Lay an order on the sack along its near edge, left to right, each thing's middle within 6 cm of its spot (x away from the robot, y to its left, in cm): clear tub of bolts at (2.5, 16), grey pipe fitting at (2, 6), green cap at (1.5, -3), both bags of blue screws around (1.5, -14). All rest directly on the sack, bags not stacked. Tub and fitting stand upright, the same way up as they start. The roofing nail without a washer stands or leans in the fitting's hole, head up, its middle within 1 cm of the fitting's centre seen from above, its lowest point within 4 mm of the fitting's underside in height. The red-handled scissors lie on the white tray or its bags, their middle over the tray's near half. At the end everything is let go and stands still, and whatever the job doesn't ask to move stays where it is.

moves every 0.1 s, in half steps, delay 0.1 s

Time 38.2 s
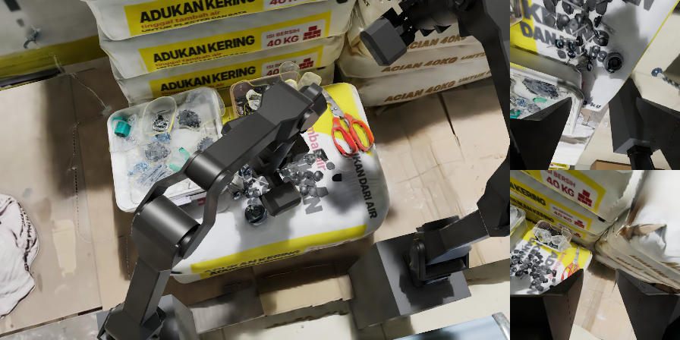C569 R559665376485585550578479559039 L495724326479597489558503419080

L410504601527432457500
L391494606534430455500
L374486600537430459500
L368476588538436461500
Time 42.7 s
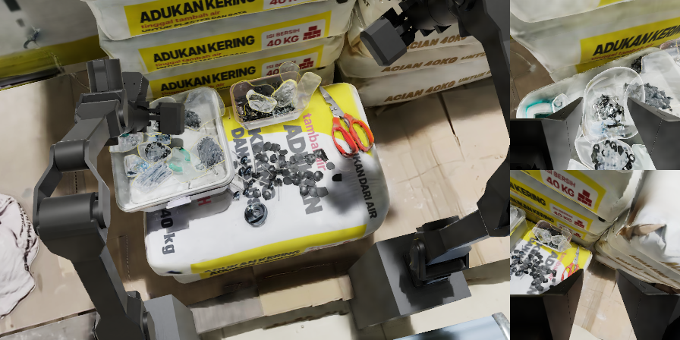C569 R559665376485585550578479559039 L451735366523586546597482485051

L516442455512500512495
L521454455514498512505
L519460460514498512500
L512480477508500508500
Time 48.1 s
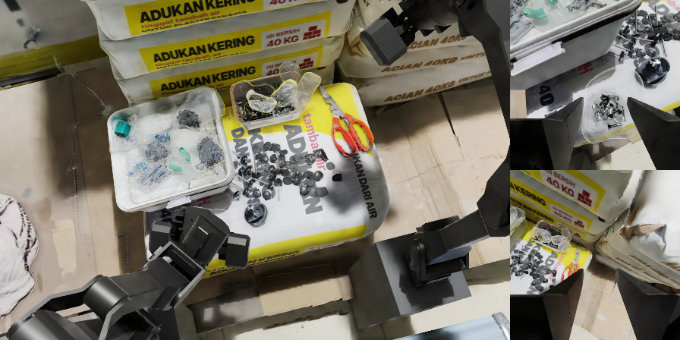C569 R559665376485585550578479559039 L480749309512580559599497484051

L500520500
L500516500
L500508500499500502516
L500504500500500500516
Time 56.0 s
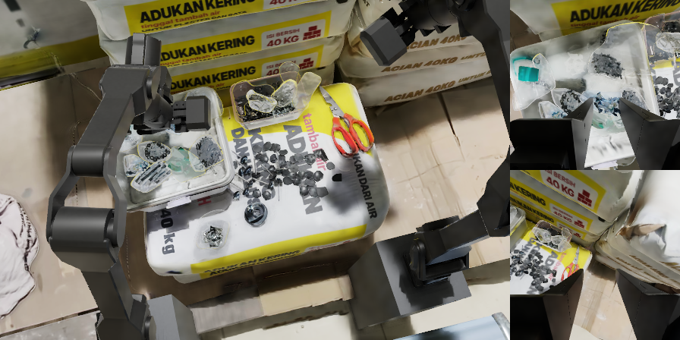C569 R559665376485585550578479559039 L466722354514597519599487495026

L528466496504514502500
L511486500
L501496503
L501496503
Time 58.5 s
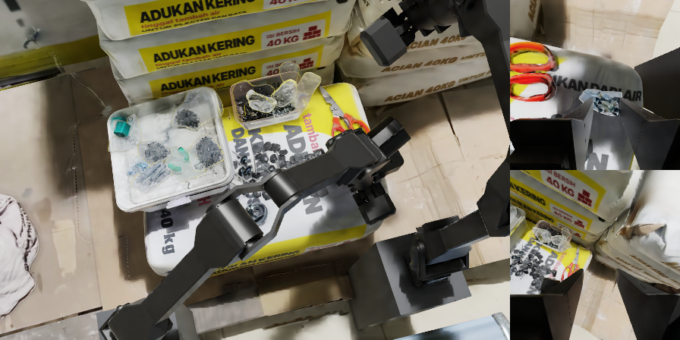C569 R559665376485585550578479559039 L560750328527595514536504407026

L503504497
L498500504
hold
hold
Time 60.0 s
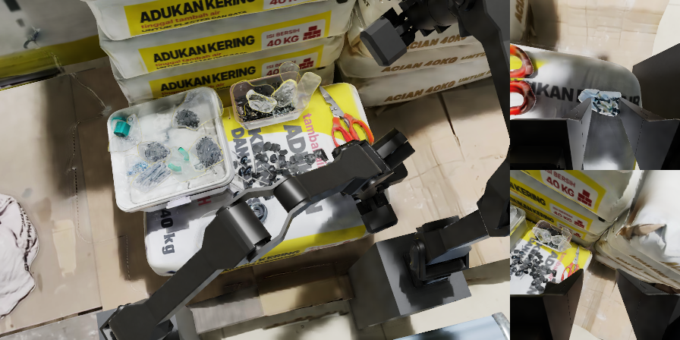C569 R559665376485585550578479559039 L561755326527595513535503406044

L500500500500500500500
L500500500500500500500
hold
hold
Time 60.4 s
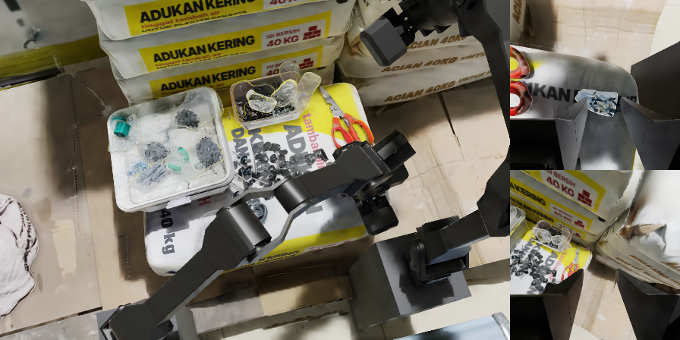C569 R559665376485585550578479559039 L560755327527595513535503406040

L498486499
L494472500
L496460498
L497458497501496498500
L498474499
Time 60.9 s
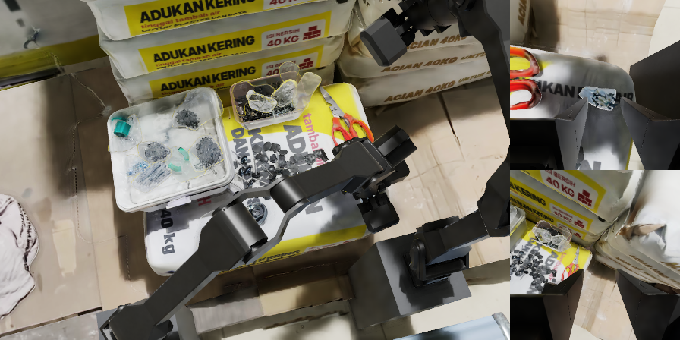C569 R559665376485585550578479559039 L559749327527595514536503407040

L500490500
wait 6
L493496506498498499500
L476490522494486500500
L450482547490470498500
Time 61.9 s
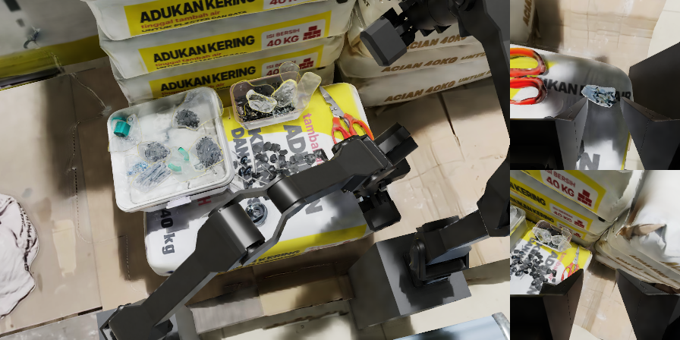C569 R559665376485585550578479559039 L558747328527595514539502408040

L424472568487456495500
L395466582485442494500
L368460588482430492500
L349456589479422489500
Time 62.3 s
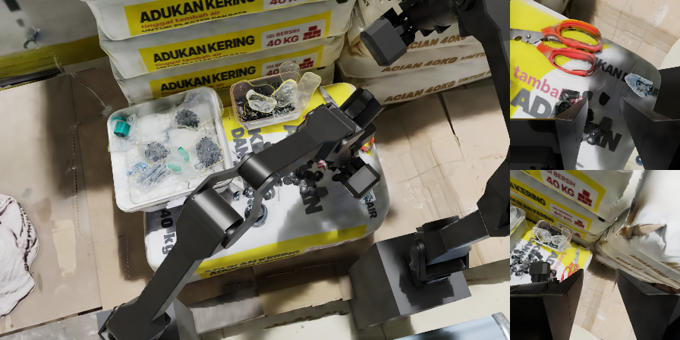C569 R559665376485585550578479559039 L540740344525596514571492430040

L329452583478414486500
L312450572478406486500
L302450555476402484500
L299446536475400481500
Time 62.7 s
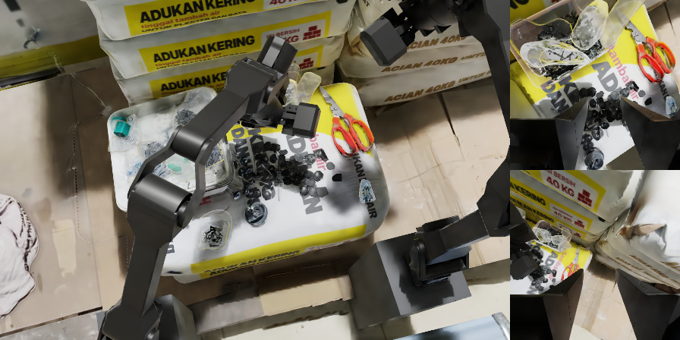C569 R559665376485585550578479559039 L505729361524596516597478489040

L300448517478400480500
L307450496478400480500
L320454480481404479500
L336458467483410478500
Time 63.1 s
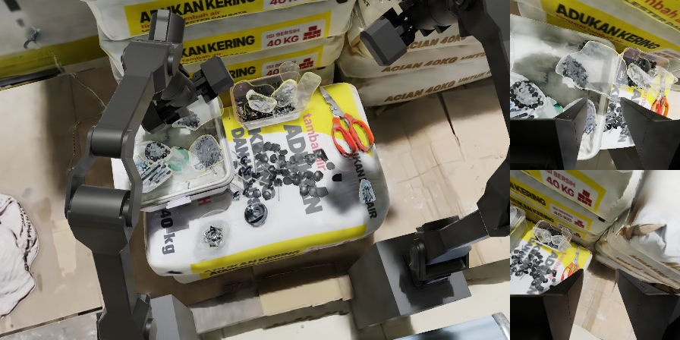C569 R559665376485585550578479559039 L467718365525595518577469555040

L353462457485416479500
L376468453486424481500
L398472453488434482500
L422478459491448485500
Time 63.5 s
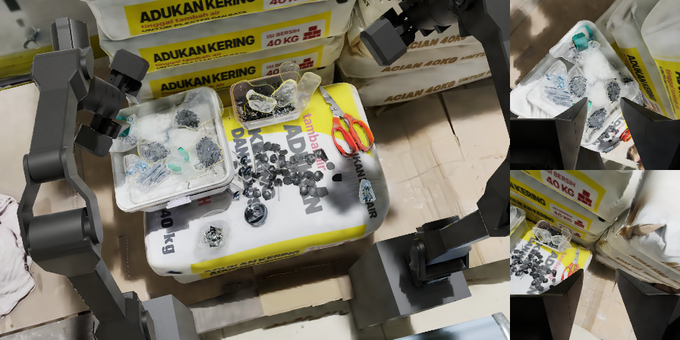C569 R559665376485585550578479559039 L439711358526594523533469589040

L447484467494462489500
L472492480496478494500
L489496491499492497500
L497500497
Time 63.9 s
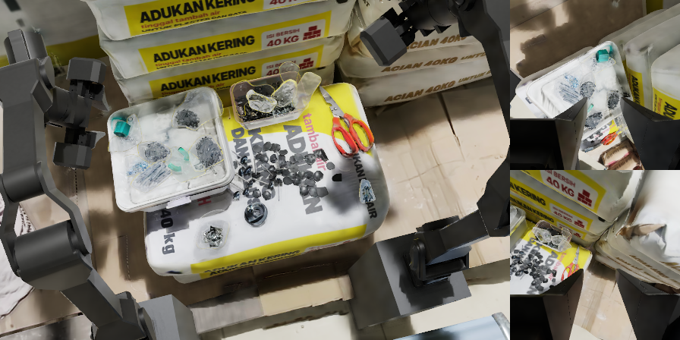C569 R559665376485585550578479559039 L431709354526593525514470594040

hold
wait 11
L495526517
L488590556
L486644581
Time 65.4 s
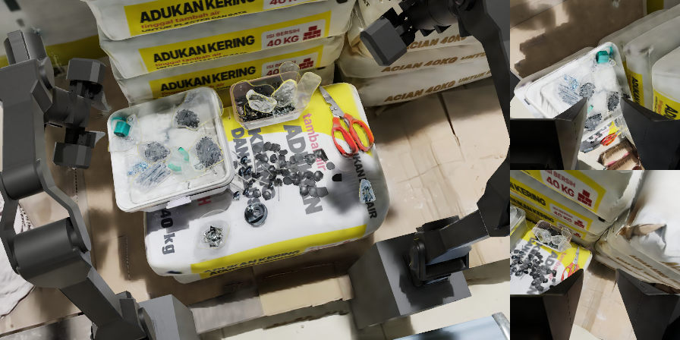C569 R559665376485585550578479559039 L430715358526593525515470594040

L488630564
L494566530
L499514508
hold
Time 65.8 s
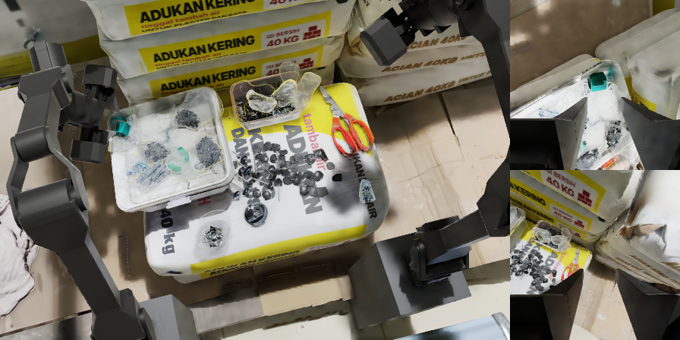C569 R559665376485585550578479559039 L429732366527593525515470594040

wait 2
L504510502500496500500
L504520506500492500500
L507528505499490497500
L506524502499494497500
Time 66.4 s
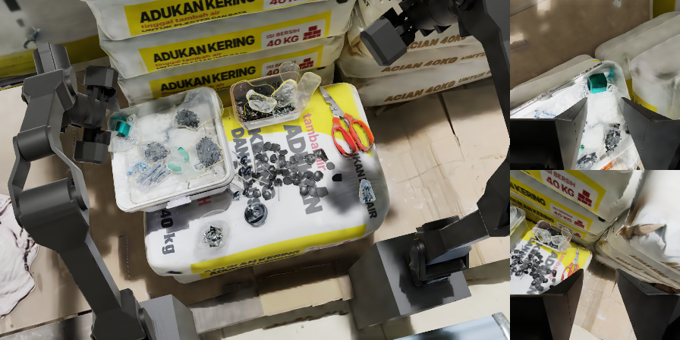C569 R559665376485585550578479559039 L430735367526593526511470595040

L506526502
L502526505
L505530504
L503522503
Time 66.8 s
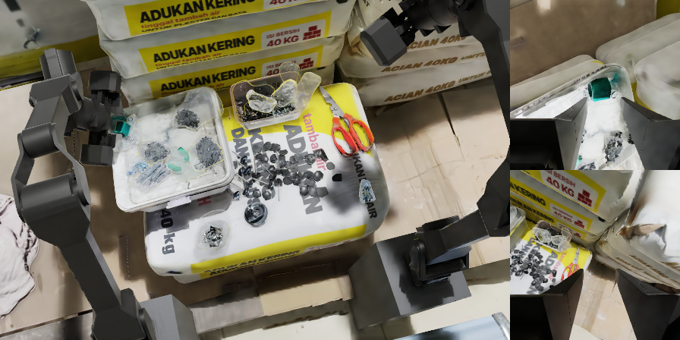C569 R559665376485585550578479559039 L430740368526593526510470595040

L504518502
L502516501
L502510501498500499495
L501504498498500499495
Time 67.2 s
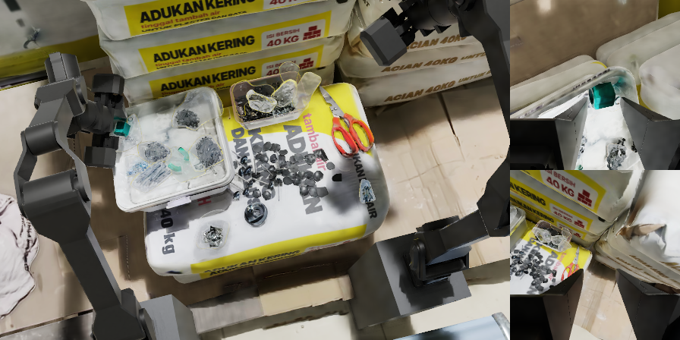C569 R559665376485585550578479559039 L431743368526593526510471595039

L501500498500500500491
L500500500500500500491
L500500500500500500491
L499500502500500500491
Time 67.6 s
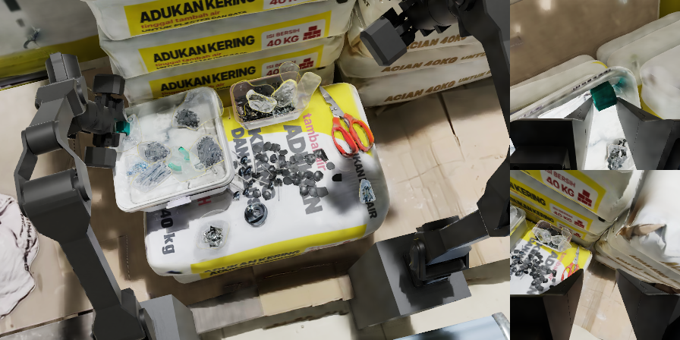C569 R559665376485585550578479559039 L431743368526593526510471595026

L501502498500500500495
L501502498500500500491
L501502498500500500491
L500500500500500500495
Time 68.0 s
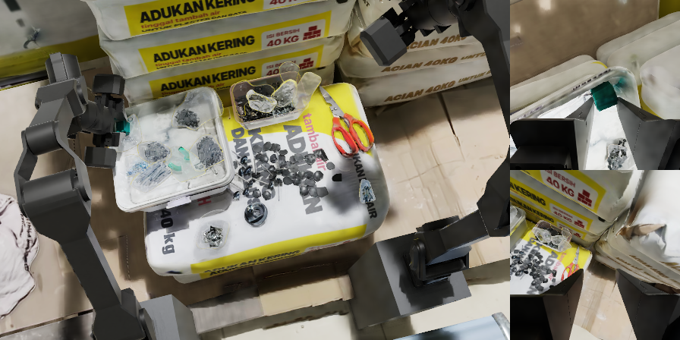C569 R559665376485585550578479559039 L431743368526593526510471595023

L501500498500500500491
L500500500500500500495
L500500500500500500495
L501470498500500500495
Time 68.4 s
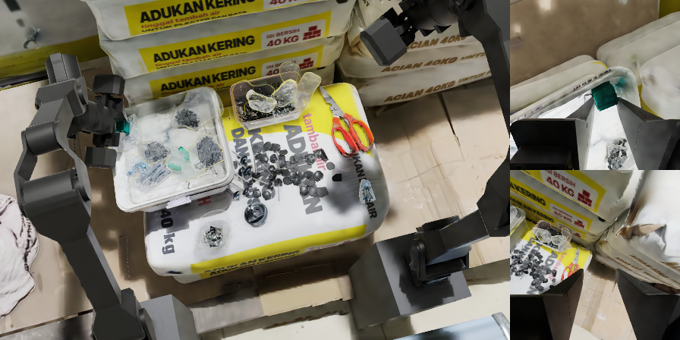C569 R559665376485585550578479559039 L431743368526593526510471595023

L502438496500500500505
L524422479502506501500
L552428459502510501500
L568436446500512500500
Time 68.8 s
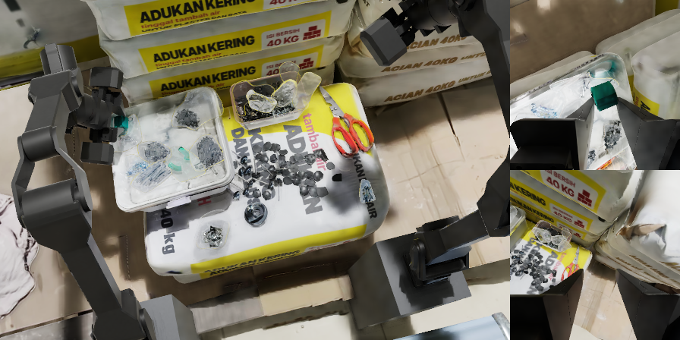C569 R559665376485585550578479559039 L436731364527593525513471595023

L569436444500512500500
L569436444502512501500
L568438446502512501500
L568438446502512501500
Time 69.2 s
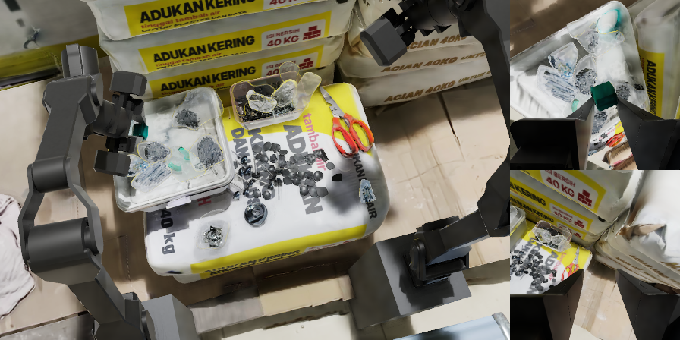C569 R559665376485585550578479559039 L450718353529593523521470593023

L568436446502512501500
L569436444500512500500
L568436446500512500500
L561442452503512499500
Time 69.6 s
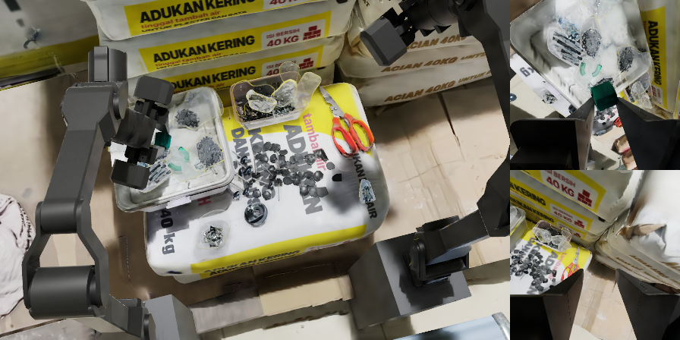C569 R559665376485585550578479559039 L464706342531593520529471591023

L554448458503510499500
L527472477
L508490492
hold
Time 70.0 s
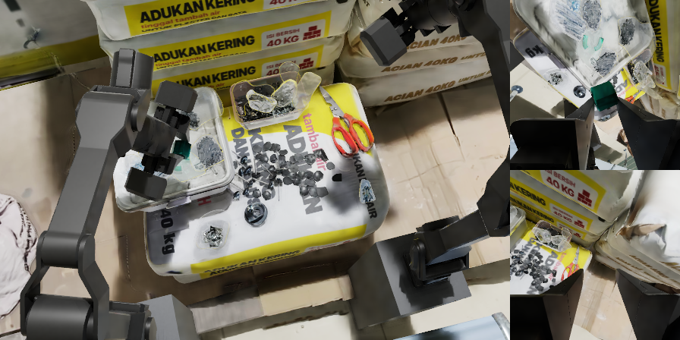C569 R559665376485585550578479559039 L470699336532593520532470590023

hold
hold
L512506503502504501500
L544526509502510501500
L588556513500518500500
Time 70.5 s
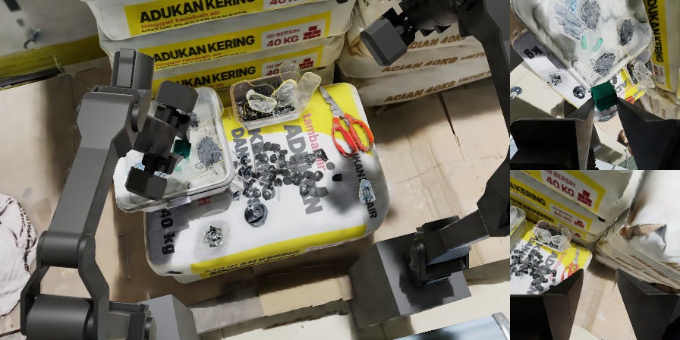C569 R559665376485585550578479559039 L474701337532593520536469588023

L624580504499524502500
L651594487502528501500
L663602461502530501500
L656600441501530498500
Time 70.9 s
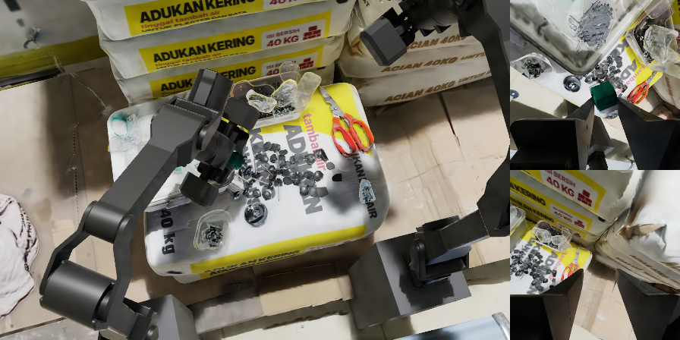C569 R559665376485585550578479559039 L502719334534593514552469580023

L634590428501528498500
L598572430501522498500
L560546454500512500500
L522518483
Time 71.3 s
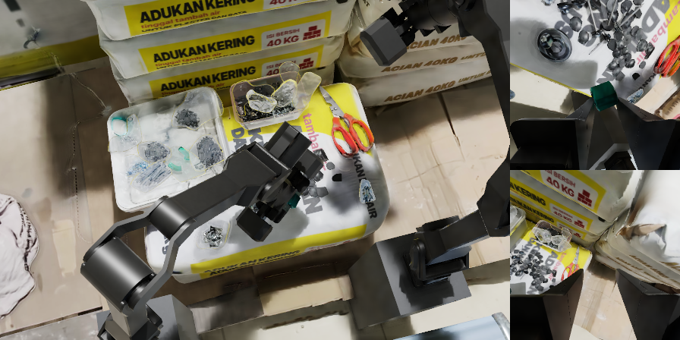C569 R559665376485585550578479559039 L524733320537592508564468570023

L503504499
hold
hold
hold
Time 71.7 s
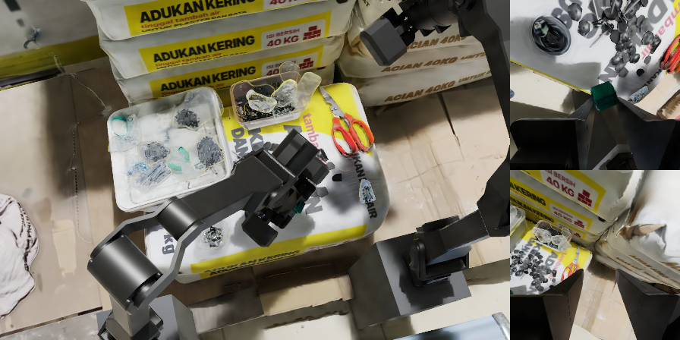C569 R559665376485585550578479559039 L524734320537592508563468571023

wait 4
L510522506
L527564520
L528578522
L516544513
L503510503
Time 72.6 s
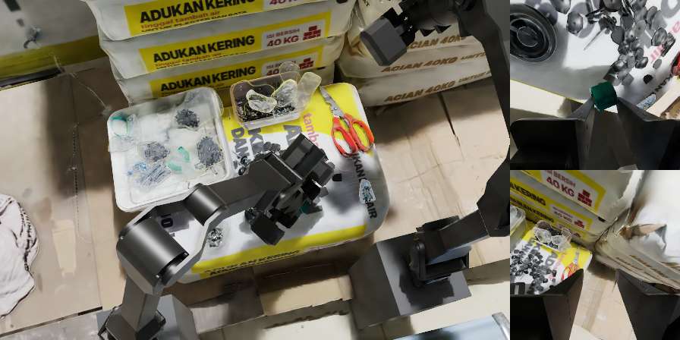C569 R559665376485585550578479559039 L528745323537593508564468570023

hold
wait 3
L500512500
L499524502
L500528500
